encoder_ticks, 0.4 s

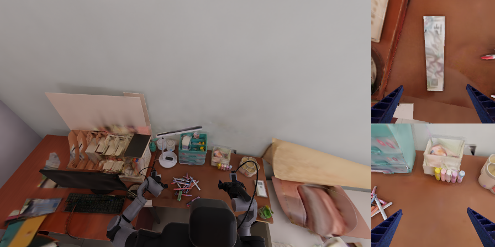R joints -10 -7 -7 -138 -15 88 -91, 432 -220 203, 79 12 -60, 12 -99 -4, 103. L joints -21 47 -18 -110 34 87 44, 399 299 67, 36 8 -93, 21 -98 0, 103. Camera -53 59 1300, 68 3 -73, 6 -100 1
1936,1968,1970,478,1883,3044,1018,103,1811,2581,1846,796,2431,3038,2550,103

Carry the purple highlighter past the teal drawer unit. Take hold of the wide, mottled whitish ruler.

1890,1970,2011,532,1850,3056,1117,103,1811,2581,1846,796,2431,3038,2550,103
